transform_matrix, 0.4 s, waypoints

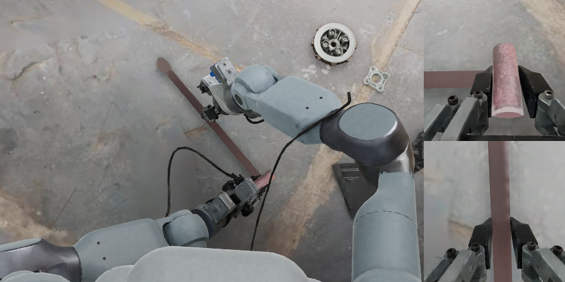R 467 45 15, 1 36 -93, 66 -70 -27, 20. L 298 -104 36, 51 -58 -64, -74 -67 2, 26. Camera 104 8 1442, 20 1 -98, 6 -100 0
right matrix: 0.754 0.657 0.011 0.467 0.609 -0.704 0.365 0.045 0.248 -0.268 -0.931 0.015; gripper: 0.020
left matrix: 0.437 -0.742 0.509 0.298 -0.465 -0.670 -0.578 -0.104 0.770 0.016 -0.638 0.036; gripper: 0.026

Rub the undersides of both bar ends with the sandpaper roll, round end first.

right matrix: 0.753 0.658 0.013 0.468 0.611 -0.707 0.358 0.043 0.244 -0.261 -0.934 0.014; gripper: 0.000
left matrix: 0.442 -0.734 0.516 0.317 -0.476 -0.679 -0.559 -0.081 0.760 0.002 -0.649 0.032; gripper: 0.000
